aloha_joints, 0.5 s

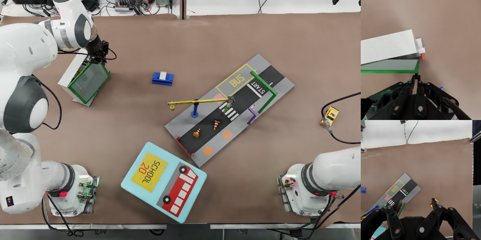R joints -3 1 -3 -92 0 96 -1, 576 -576 458, 2 -1 -100, -6 -100 1, 84. L joints -73 18 61 -123 -24 130 -54, 533 393 178, -2 -1 -100, 83 -55 -1, 8. Camera -80 21 1045, 34 1 -94, 0 -100 -1
[-1.280, 0.312, 1.068, -2.153, -0.422, 2.272, -0.949, 0.10, -0.050, 0.017, -0.050, -1.607, 0.002, 1.673, -0.021, 1.00]

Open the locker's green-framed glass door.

[-1.320, 0.253, 1.065, -2.197, -0.382, 2.295, -0.897, 0.00, -0.050, 0.017, -0.050, -1.607, 0.002, 1.673, -0.021, 1.00]
